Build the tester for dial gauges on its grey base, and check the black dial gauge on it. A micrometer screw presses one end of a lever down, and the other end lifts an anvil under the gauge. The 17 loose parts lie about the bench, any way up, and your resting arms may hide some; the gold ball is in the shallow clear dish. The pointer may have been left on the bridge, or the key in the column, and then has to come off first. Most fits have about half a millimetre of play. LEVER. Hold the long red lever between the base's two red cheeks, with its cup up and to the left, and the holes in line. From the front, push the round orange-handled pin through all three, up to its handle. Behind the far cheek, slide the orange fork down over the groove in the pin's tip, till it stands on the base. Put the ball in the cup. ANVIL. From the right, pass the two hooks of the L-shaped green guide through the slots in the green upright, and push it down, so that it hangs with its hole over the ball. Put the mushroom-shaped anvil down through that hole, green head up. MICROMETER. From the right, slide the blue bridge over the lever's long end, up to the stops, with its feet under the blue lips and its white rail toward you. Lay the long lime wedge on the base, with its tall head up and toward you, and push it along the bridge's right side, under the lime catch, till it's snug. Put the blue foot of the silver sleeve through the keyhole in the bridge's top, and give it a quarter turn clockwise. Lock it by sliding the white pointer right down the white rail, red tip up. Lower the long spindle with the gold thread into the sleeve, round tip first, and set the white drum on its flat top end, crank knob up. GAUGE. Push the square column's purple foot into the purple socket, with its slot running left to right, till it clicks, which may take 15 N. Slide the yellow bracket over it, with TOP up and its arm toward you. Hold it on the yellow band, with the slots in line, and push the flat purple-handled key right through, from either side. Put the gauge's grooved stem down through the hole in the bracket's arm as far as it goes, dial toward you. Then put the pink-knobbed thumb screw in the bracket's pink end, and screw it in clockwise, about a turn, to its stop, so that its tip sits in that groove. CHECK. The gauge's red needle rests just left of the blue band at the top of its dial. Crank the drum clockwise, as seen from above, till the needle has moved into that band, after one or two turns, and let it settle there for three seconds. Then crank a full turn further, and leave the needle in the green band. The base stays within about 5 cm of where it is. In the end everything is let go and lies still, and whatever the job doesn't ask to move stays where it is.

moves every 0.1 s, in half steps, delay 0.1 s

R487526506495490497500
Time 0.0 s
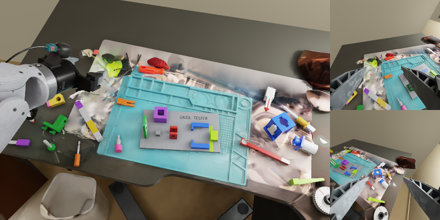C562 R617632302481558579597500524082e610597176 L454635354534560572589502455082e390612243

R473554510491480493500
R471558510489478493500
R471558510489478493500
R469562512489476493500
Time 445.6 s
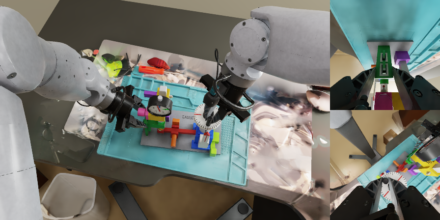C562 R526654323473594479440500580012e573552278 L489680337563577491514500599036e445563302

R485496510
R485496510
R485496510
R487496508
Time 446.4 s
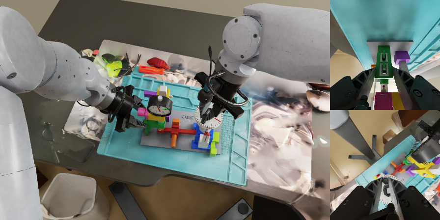C562 R524654325473594479440500580012e571554279 L489680337563577491514500599036e445563302

R488496514
R490496514
R492496513
R492496515
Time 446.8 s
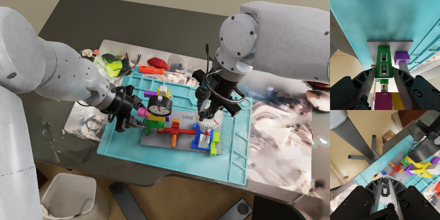C562 R523654327472594479440500580012e570555281 L489680337563577491514500599036e445563302

R492496515
R494496515
R496496515
R496496517
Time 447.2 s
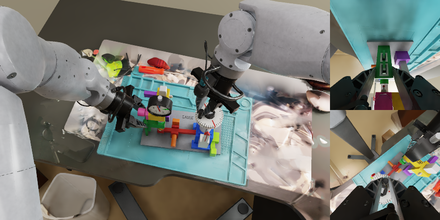C562 R522654329472594479440500580012e569556281 L489680337563577491514500599036e445563302

R498496516
R498496516
R498496516
R500496514
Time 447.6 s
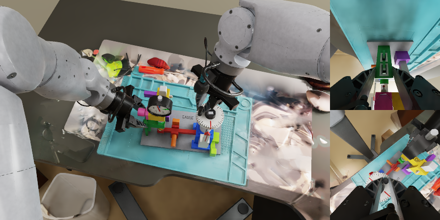C562 R522654331472594479440500580012e568558282 L489680337563577491514500599036e445563302

R502496514
R502496514
R504496514
R504496514
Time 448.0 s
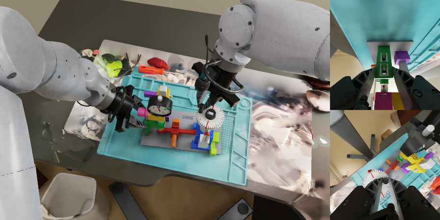C562 R523654333472594479440500580012e568559283 L489680337563577491514500599036e445563302

R501496510
R503496510
R505496509
R508496511
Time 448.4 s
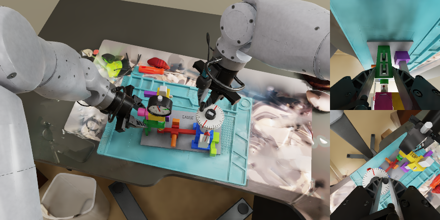C562 R524654334472594479440500580012e568560284 L489680337563577491514500599036e445563302

R508496511
R510496511
R509496509
R511496509
